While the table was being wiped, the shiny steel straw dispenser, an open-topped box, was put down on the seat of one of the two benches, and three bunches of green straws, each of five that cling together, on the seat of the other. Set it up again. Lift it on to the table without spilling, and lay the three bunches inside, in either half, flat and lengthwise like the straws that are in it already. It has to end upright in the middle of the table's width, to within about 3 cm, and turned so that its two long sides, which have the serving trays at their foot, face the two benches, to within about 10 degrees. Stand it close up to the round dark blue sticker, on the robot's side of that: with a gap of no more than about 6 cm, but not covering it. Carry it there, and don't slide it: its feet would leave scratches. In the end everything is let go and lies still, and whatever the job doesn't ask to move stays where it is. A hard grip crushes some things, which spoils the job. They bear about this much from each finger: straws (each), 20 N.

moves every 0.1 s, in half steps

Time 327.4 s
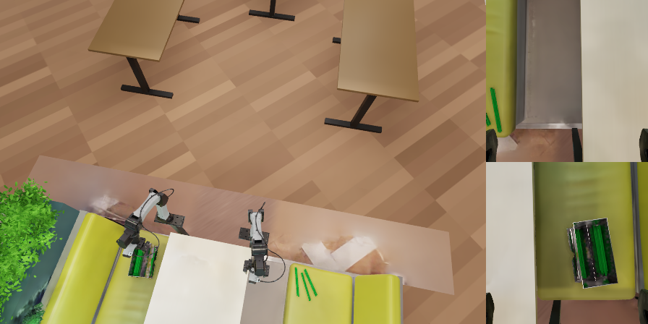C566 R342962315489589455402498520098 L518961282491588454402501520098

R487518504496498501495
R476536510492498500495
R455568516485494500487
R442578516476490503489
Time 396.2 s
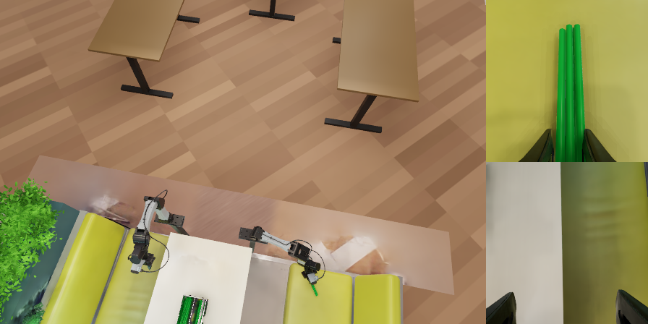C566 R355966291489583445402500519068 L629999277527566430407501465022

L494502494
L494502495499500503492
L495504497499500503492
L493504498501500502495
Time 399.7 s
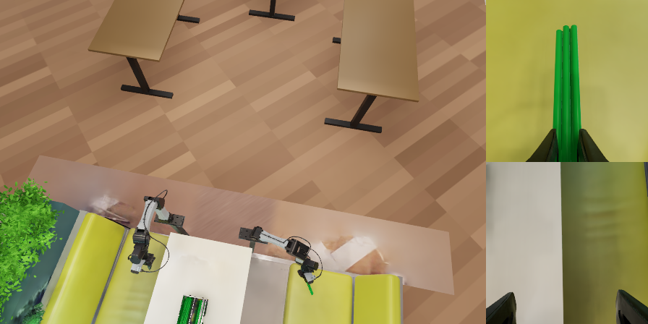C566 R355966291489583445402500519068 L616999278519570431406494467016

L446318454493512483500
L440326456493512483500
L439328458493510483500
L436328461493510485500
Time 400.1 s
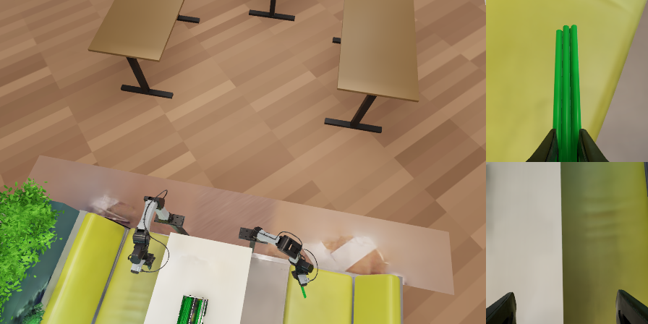C566 R355966291489583445402500519068 L600999273514570430403495476016

L434330462492508488500
L430332463493508490500
L425336467495508491500
L419342469496508493500
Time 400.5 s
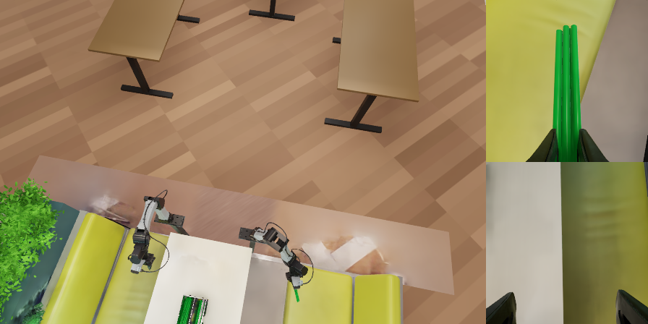C566 R355966291489583445402500519068 L585999268511569428401498484016

L411348471498508494500
L406356473499506498500
L394368474500506500500
L391374471498504501500
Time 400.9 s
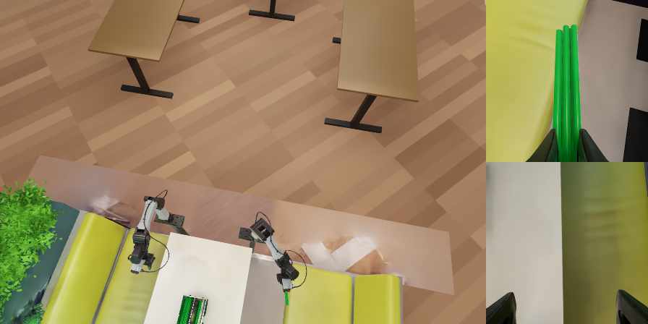C566 R355966291489583445402500519068 L565999264504570429400498493016

L386376464496504501500
L385374458494502500500
L380382456490502501500
L375392455488500502500
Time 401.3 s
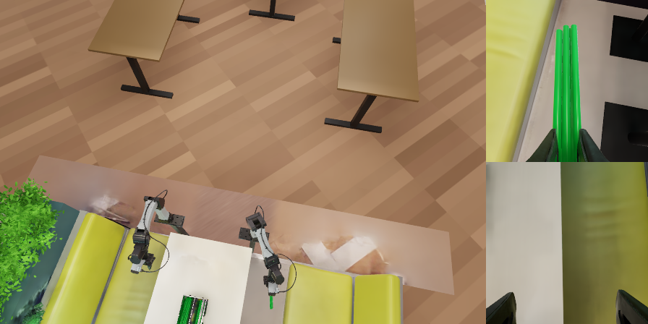C566 R355966291489583445402500519068 L541999259495572431400495503016

L372404452489498504500
L368408447485496505500
L367406443483494505500
L368406440481494506500
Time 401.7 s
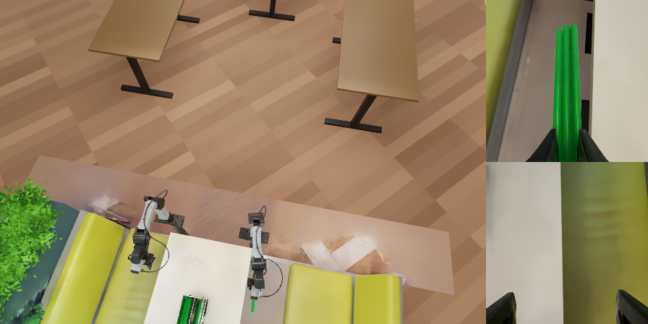C566 R355966291489583445402500519068 L514997255486573433401492511016

L369410436481492508500
L368414432482492510500
L364418433483494512500
L362414434481494512500
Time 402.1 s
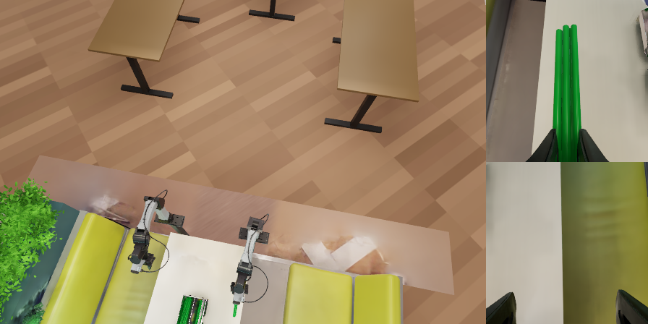C566 R355966291489583445402500519068 L488992249481573434402489517016

L362418434480494510500
L363424436480494508500
L370434438480494504500
L377444440482492501500
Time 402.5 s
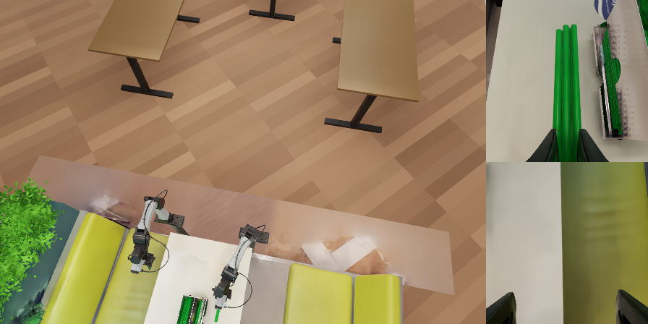C566 R355966291489583445402500519068 L464988242477572434403489521016

L384450442482492497500
L388454443482492495500
L393462445481492493500
L398466448482492491500
